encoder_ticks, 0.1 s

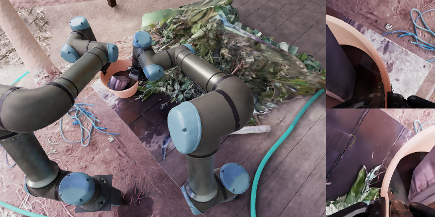R joints 110 -70 95 -123 -82 43, 535 78 159, 7 19 -98, 36 91 20, 6. L joints 76 -70 93 -112 -95 8, 608 267 160, -4 -6 -100, 37 93 -7, 5. Camera -106 -32 1031, 47 -2 -88, -6 -100 -1
3304,1253,3132,643,1118,2536,6,2908,1246,3103,779,973,2144,5

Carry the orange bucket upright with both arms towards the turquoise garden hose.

3304,1254,3133,639,1118,2537,0,2909,1248,3104,774,973,2144,0
